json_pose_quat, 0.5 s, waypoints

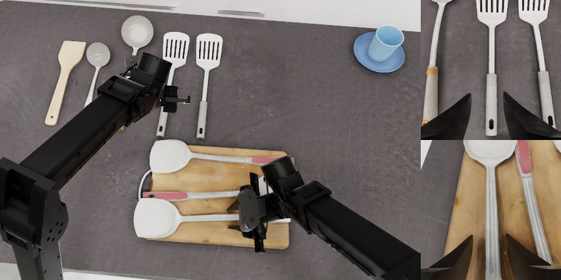R 229 -46 33, -8 64 -76, 99 10 -2, 38. L 491 159 103, 55 0 -84, 0 -100 0, 37. Camera 35 1 854, 43 2 -90, 9 -100 2
{"right": {"position": [0.229, -0.046, 0.033], "rotation": [0.264, -0.630, -0.695, -0.225], "gripper": 0.038}, "left": {"position": [0.491, 0.159, 0.103], "rotation": [0.002, -0.958, 0.000, -0.287], "gripper": 0.037}}

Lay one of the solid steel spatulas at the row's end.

{"right": {"position": [0.232, -0.044, 0.030], "rotation": [0.256, -0.634, -0.693, -0.229], "gripper": 0.000}, "left": {"rotation": [-0.001, -0.958, -0.001, -0.287]}}
